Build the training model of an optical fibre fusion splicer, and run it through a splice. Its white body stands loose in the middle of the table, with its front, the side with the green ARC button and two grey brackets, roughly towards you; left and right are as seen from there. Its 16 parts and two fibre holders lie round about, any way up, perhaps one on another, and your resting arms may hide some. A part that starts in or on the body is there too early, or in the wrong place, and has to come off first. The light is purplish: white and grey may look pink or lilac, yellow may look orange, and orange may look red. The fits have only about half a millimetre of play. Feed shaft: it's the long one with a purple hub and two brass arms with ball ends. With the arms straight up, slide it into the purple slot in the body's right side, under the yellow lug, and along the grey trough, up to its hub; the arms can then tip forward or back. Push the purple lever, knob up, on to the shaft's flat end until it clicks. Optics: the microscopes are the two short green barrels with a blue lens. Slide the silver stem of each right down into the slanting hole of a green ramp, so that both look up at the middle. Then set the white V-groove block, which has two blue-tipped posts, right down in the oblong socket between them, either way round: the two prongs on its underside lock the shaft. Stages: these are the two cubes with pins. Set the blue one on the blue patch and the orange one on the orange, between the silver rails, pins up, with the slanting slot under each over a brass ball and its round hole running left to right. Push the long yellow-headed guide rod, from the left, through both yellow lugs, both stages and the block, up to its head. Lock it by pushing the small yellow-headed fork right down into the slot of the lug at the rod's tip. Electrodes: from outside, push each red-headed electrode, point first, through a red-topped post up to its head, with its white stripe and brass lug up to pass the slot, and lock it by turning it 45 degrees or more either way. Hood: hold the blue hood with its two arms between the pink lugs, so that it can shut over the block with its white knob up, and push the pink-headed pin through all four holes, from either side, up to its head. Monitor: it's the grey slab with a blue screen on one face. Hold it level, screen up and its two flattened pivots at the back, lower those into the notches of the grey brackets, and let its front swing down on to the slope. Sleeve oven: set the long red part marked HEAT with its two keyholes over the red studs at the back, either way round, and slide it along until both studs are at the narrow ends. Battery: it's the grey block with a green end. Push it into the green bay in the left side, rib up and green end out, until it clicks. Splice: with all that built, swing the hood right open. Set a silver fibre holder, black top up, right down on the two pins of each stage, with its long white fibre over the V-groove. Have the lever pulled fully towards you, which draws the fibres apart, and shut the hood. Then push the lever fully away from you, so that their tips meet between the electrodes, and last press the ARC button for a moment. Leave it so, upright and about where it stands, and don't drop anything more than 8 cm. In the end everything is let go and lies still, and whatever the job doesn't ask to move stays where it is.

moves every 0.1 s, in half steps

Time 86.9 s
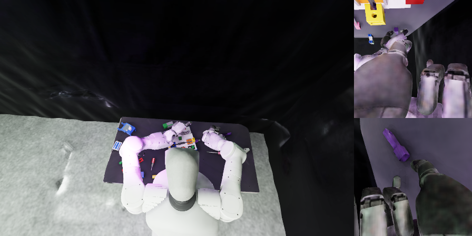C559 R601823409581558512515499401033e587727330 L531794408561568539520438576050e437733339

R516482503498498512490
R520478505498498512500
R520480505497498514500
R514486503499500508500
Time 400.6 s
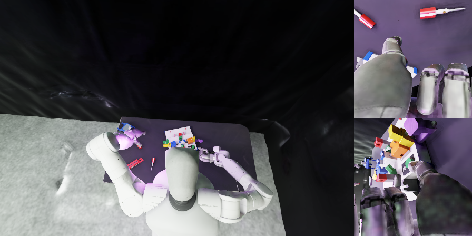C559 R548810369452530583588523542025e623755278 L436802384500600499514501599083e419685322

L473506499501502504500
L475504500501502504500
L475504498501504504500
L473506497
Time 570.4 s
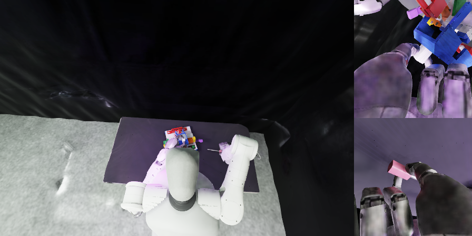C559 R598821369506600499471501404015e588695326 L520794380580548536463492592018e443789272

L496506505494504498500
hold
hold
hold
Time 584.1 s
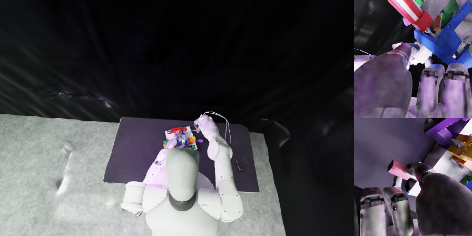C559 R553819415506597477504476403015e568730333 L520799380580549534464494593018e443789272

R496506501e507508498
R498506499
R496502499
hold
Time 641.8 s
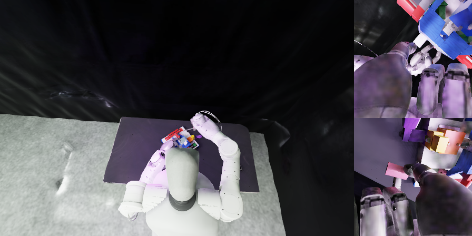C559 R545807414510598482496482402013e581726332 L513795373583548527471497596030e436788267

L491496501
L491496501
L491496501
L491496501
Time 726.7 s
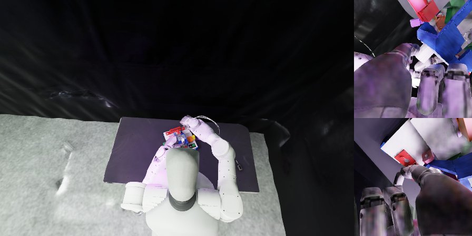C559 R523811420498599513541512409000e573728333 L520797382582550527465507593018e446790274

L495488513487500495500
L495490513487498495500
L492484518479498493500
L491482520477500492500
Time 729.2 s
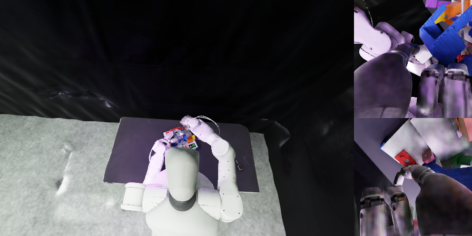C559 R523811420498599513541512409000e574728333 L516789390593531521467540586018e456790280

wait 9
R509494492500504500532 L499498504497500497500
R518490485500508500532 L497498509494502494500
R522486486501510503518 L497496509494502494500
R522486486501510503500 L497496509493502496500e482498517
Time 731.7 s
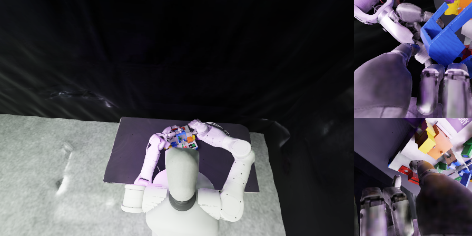C559 R539802408497599514518514403030e597716326 L513786398597518514478560577018e447787292

R518490489501508503500 L497500508494502498500
R520490486499508502500 L495500509492504499500e424468542
R522490486499510502500 L494500511491502501500e419460546
R522492486501510503500 L492500510493502502500
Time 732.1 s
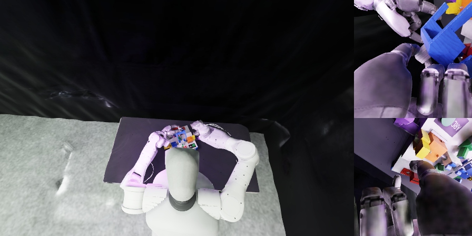C559 R543801405496599514511514402030e601714324 L513786400598518511480565573018e434781300

R524492485501508503500 L494500511491502501500
R522490486499508502500 L494500511491502501500e459464535
R522490486499510502500 L492500510492502499500
R519494487502508501500 L496500507494502500500
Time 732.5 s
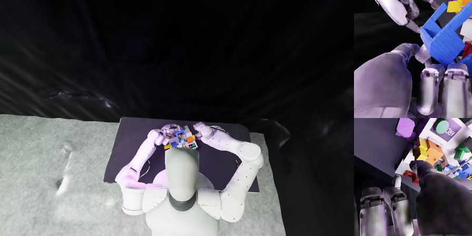C559 R547799401495599514505514401030e606713321 L512786403598518508481570569018e427775307

R519494487502508501500 L498502506493504502500e476470526
R522494486499508502500 L496502507491504501500e473464529
R523494487499510502500 L495502509493504502500
R522494484501510503500 L495502509492502504500
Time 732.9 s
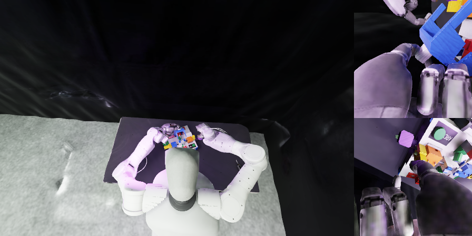C559 R551798399495599514499514401030e610712318 L511785404598519505483573566018e424770311

R522494484501510503500 L497502508490502503500e480462529
R524494485499510502500e513484487 L496502507490504503500
R522494484499510502500e510482489 L495502509491504501500
R517494489502508501500 L496502505493504502500
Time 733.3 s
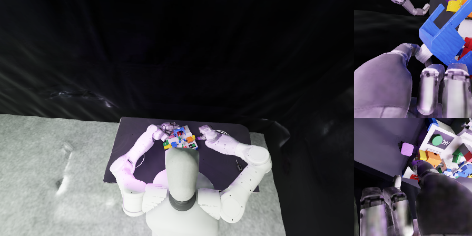C559 R556797395495599514491514401030e613710314 L510785406598521501483578560018e421762317

R518496489501508503500 L496502505495504502500e489470520
R522496486501508503500 L496502507493504502500
R522498484501510503500 L496502507490504503500
R522498484499510502500 L498504506490504503500e494464523
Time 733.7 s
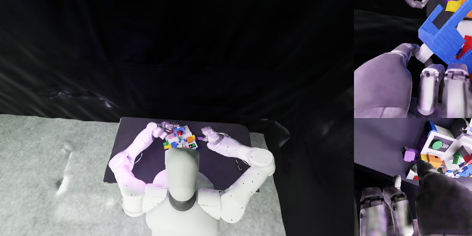C559 R561796391494599515484514402030e616709311 L510786408598522498483581556017e420756321

R524496485499510502500e509484486 L498502506492504504500
R524496485501510503500e508482488 L496502507493504502500
R522496484502508501500 L496504507491504501500
R517498487500508500500 L499502504493504502500e500468519
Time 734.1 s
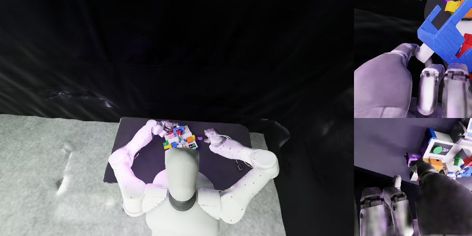C559 R565796388494599516478514403030e619707308 L509786410597523494484584552017e420751325

R518498489501508503500 L499502504493504502500
R522498486501508503500 L498504506491504501500
R522498484499510502500 L498504506490504503500
R522498484499510502500 L498504506492506504500
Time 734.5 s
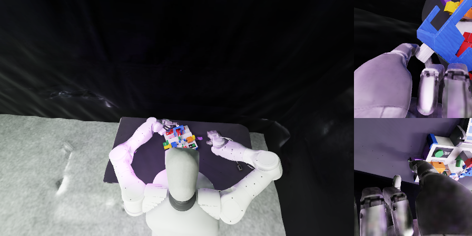C559 R569796385493599515472513405030e620705306 L508786411597523491484587547017e421746328

R522496486502508501500 L498504506493506502500
R522496486501510503500e482458502 L498504506491504501500
R522496486501510503500 L498504506491504501500
R514496490502506501500 L499502504493504502500
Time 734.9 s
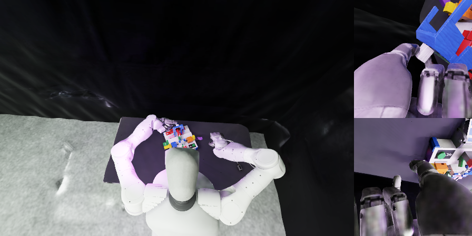C559 R574796381493598517465513407030e617696306 L508787413596523486484590542017e425740332

R517500489502508501500e487474502 L499504502495504502500e512476515
R520500486501508503500 L499504502496504501500
R520500484499508502500 L499504504494504500500
R522500484499510502500e487476500 L499504504494504500500
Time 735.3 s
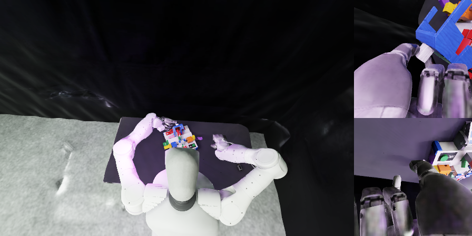C559 R579796377493598517458512410030e616692305 L507787414596523483485591538017e427736335

R522498486501510503500e485474501 L499504502495506502500
R520500486501508503500 L499504502493506502500
R520500484499508502500 L499504504494504500500
R517500487500508500500e484480503
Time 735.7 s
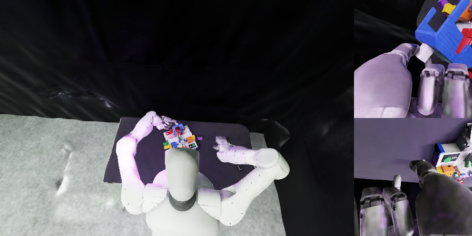C559 R583797374492598517452512413030e615689304 L507787416595522480486593535017e431733337

R517500489502508501500e475474511 L500504500496504501500
R519502487501508503500 L499504502496504501500e521484512
R522502484499508502500 L499504502496504501500
R520502484499508502500e484482505 L499504502
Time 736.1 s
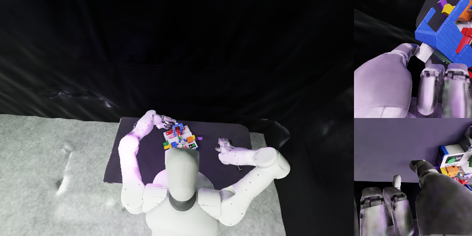C559 R587797371492598518448511416030e614686304 L506788416595521478487594532017e435731339

R520502484501510503500e475478511 L499504502496504501500
R520502486502508501500 L499504502496504501500
R522502484501510503500 L500504500496504501500
R517502487499508502500e480486508 L500504500
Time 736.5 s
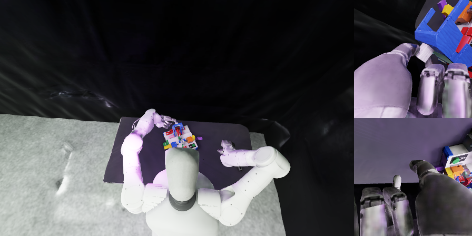C559 R592798367492598519440510420030e611683304 L506788417595520475488595529017e440730340

R517502489499508502500e471482516
R519502487502508501500
R520504484502508501500
R520504484499508502500 Le513484505
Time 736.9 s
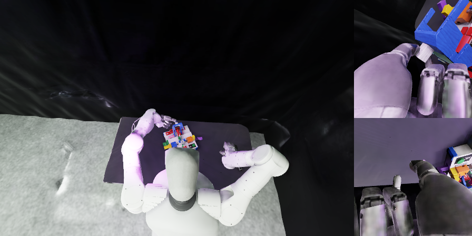C559 R597799364492598520436510424030e609681305 L506788418595520475488595529017e440729341

R522504484499510502500e485492507 Le515482505
R522506484501510503500e481490513
R520504486501508503500
R515504486499506502500
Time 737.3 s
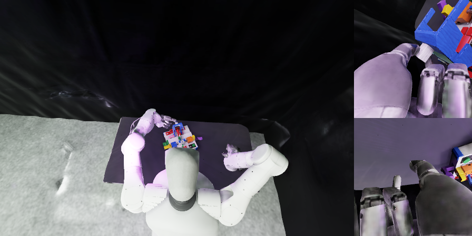C559 R601800361492598520431509428030e608681306 L506788418595520475488595529017e442727341

R517504489500506500500
R520506486501508503500e496500505 Le511490504
R520508484501510503500e496500505 Le513488505
R520508486500508500500
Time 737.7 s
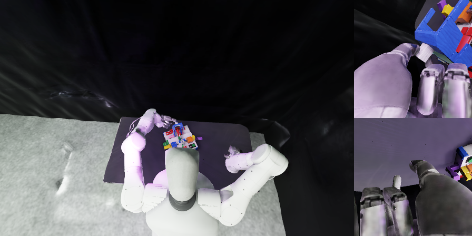C559 R605801358492597521426508433030e608681306 L506788418595520475488595529017e443725341

R522508484499510502500
R522508484499510502500
R520508484501510503500
R515506488501508503500 Le514492503
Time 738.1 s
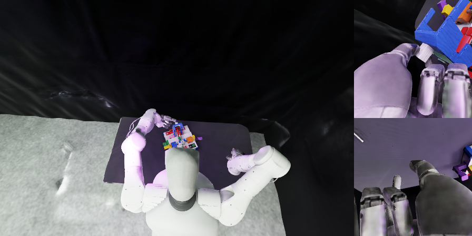C559 R609803355492597521422507438030e610682304 L506788418595520475488595529017e443725342

R515508488499506502500e499502502 Le516490503
R520510486499508502500e501504503
R520510486500508500500
R520510486501508503500
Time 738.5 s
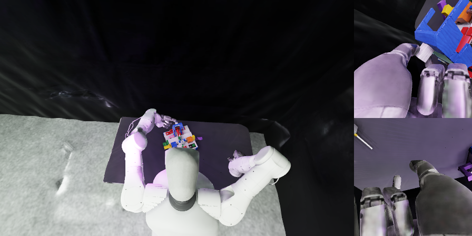C559 R614805351492597522418506443030e612683304 L506788418595520475488595529017e445724342

R522510484501508503500
R520510484499510502500
R520510486499510502500 Le514494503
R517508489500506500500 Le516492503
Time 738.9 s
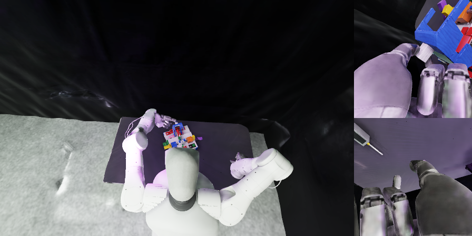C559 R618807348492597522415505448030e615685302 L506788418595520475488595529017e446723342

R517510489502506501500
R519512487501508503500
R518514485499508502500
R518514485499508502500
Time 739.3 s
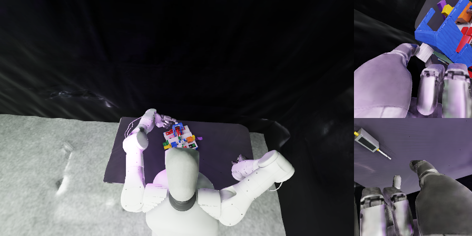C559 R621810346492597523412504452030e617687301 L506788418595520475488595529017e447722342

R520512484501510503500
R520512484501508503500
R519512487499508502500
R514510490499508502500 Le514494503
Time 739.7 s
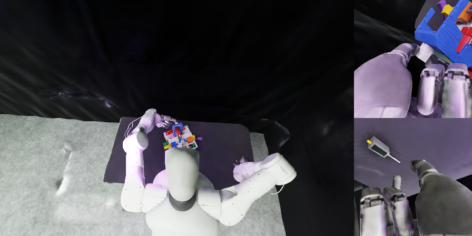C559 R626812342492597523409502459030e620690298 L506788418595520475488595529017e447722342

R513510487500506500500 Le516494501
R515510488500506500500
R514508490
R511508491499504502500
